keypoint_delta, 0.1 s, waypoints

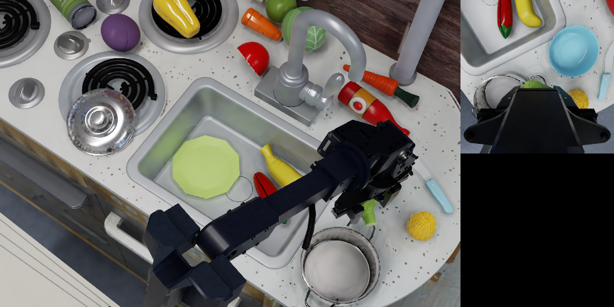R 164 799 322, 1 100 1, 87 -2 50, 38. Camera 953, 0 90 44, 100 0 0

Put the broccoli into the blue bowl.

R522511560531499519466500482
